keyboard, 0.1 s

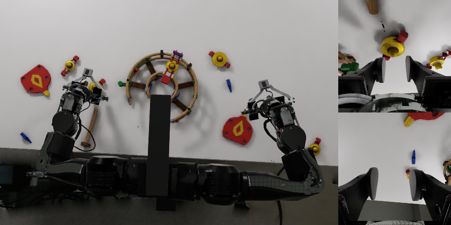R 309 1412 254, -8 89 46, -98 1 -19, 51. L -280 1511 326, 14 87 48, -96 0 28, 38. Camera 1560, 0 99 15, 100 0 0

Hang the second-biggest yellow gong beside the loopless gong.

L> f1
